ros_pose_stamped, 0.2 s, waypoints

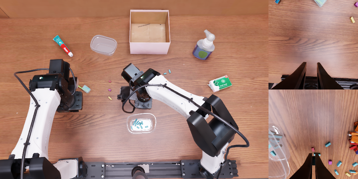R 275 -5 60, 3 3 -100, 100 -9 3, 4. L 231 260 140, 0 -1 -100, 4 -100 1, 19. Camera 24 31 909, 34 0 -94, -2 -100 0
right_pose: {position: {x: 0.2752, y: -0.0055, z: 0.0605}, orientation: {x: -0.738, y: -0.674, z: -0.023, w: 0.001}}
right_gripper: {position: 0.0044}
left_pose: {position: {x: 0.2306, y: 0.2598, z: 0.1402}, orientation: {x: 1.000, y: 0.022, z: -0.002, w: 0.004}}
left_gripper: {position: 0.0186}

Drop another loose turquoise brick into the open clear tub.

right_pose: {position: {x: 0.2433, y: -0.0071, z: 0.0857}, orientation: {x: -0.794, y: -0.607, z: -0.011, w: 0.003}}
right_gripper: {position: 0.0028}
left_pose: {position: {x: 0.2307, y: 0.2598, z: 0.1403}, orientation: {x: 1.000, y: 0.022, z: -0.002, w: 0.004}}
left_gripper: {position: 0.0195}
